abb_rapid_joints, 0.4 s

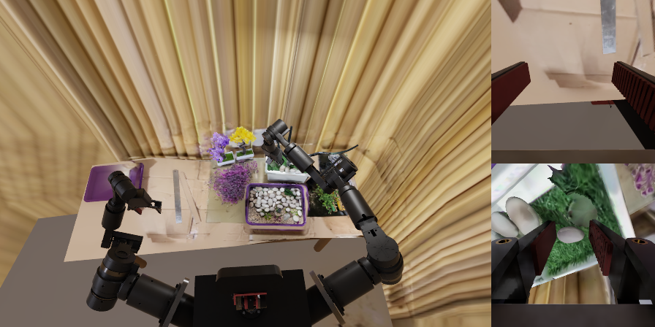R joints -18 78 60 -44 30 96 -104, 654 -184 120, 24 -20 -95, 65 76 0, 38. L joints 50 72 -96 -113 -48 142 -49, 377 457 173, 1 -3 -100, -1 -100 3, 86. Camera -118 3 1385, 52 -1 -85, -5 -100 -2
T_ROB_R: MoveAbsJ [-17.9,77.5,60.1,-44.0,30.2,95.7,-103.8], vmax, fine, tool0;
T_ROB_R: g_MoveTo 38.2;
T_ROB_L: MoveAbsJ [50.2,72.2,-95.8,-113.4,-47.8,141.6,-48.9], vmax, fine, tool0;
T_ROB_L: g_MoveTo 85.6;

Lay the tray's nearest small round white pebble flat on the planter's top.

T_ROB_R: MoveAbsJ [-17.2,76.5,60.2,-49.1,31.9,100.7,-102.8], vmax, fine, tool0;
T_ROB_R: g_MoveTo 39.7;
